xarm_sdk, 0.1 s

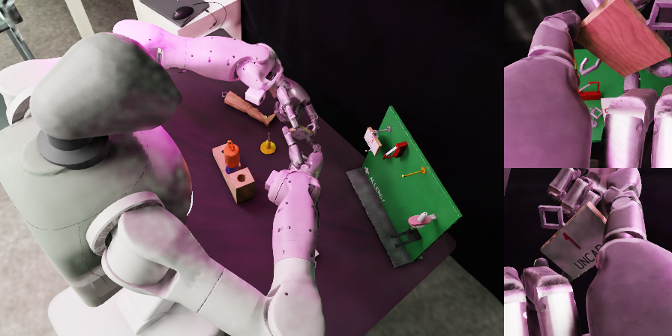R 481 -109 235, 25 95 -16, -63 29 73, 82, tips -60 -51 201, -59 -149 199, -26 -78 97, -6 -81 91, 13 -87 80. L 504 -112 257, -56 -81 -18, 63 -27 -73, 63, tips -57 63 195, -59 140 196, -28 80 95, -8 83 91, 11 89 81. Camera -20 -527 1156, 33 39 -86, 77 -64 0
right.set_servo_cartesian([480.8, -108.8, 234.8, 102.5, 42.0, 173.7])
right.set_gripper_position(738)
right.move_thumb(-60.2, -50.6, 200.8)
right.move_index(-58.9, -149.0, 199.3)
right.move_middle(-26.1, -78.3, 96.7)
right.move_ring(-6.4, -81.0, 91.1)
right.move_little(12.7, -87.3, 80.0)
left.set_servo_cartesian([504.2, -112.0, 256.7, -104.1, 41.0, 135.8])
left.set_gripper_position(559)
left.move_thumb(-56.9, 63.0, 195.5)
left.move_index(-59.5, 140.0, 195.8)
left.move_middle(-27.8, 80.3, 94.8)
left.move_ring(-8.5, 82.7, 90.6)
left.move_little(10.6, 88.9, 80.5)

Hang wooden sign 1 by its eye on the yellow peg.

right.set_servo_cartesian([481.3, -105.4, 234.9, 102.5, 42.1, 173.8])
right.set_gripper_position(728)
right.move_thumb(-60.2, -50.5, 200.8)
right.move_index(-58.7, -148.5, 199.4)
left.set_servo_cartesian([504.2, -112.0, 256.7, -103.9, 41.0, 135.8])
left.set_gripper_position(179)
left.move_index(-59.4, 139.8, 195.9)
